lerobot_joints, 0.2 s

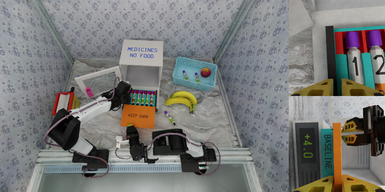R joints 92 127 44 81 76 -88, 152 82 104, 96 27 -2, 2 0 100, 6. L joints -38 87 55 -23 -15 -22, 336 117 122, 60 -11 -79, -16 -99 2, 6. Camera -161 -1 978, 50 0 -86, -1 -100 0
{"right_j1.pos": 91.7, "right_j2.pos": 126.6, "right_j3.pos": 43.9, "right_j4.pos": 80.7, "right_j5.pos": 76.0, "right_j6.pos": -87.8, "right_grip.pos": 6, "left_j1.pos": -37.6, "left_j2.pos": 87.1, "left_j3.pos": 55.4, "left_j4.pos": -22.9, "left_j5.pos": -15.0, "left_j6.pos": -22.0, "left_grip.pos": 6}

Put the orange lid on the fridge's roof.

{"right_j1.pos": 97.5, "right_j2.pos": 119.0, "right_j3.pos": 43.6, "right_j4.pos": 63.3, "right_j5.pos": 82.0, "right_j6.pos": -77.9, "right_grip.pos": 0, "left_j1.pos": -37.5, "left_j2.pos": 87.4, "left_j3.pos": 55.6, "left_j4.pos": -24.7, "left_j5.pos": -15.1, "left_j6.pos": -22.4, "left_grip.pos": 23}
